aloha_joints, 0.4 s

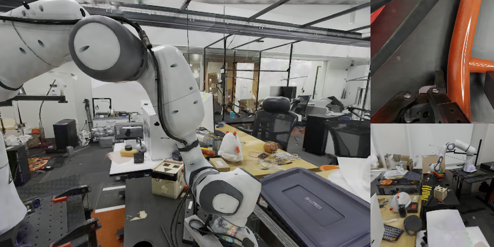R joints -31 66 2 -92 -12 133 -19, 431 -260 16, -42 11 -90, 6 99 10, 38. Camera 168 -567 562, 56 80 -20, 82 -58 0
[-0.542, 1.155, 0.035, -1.609, -0.202, 2.325, -0.336, 0.44]

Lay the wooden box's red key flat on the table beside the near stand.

[-0.537, 1.156, 0.025, -1.608, -0.200, 2.329, -0.324, 0.43]
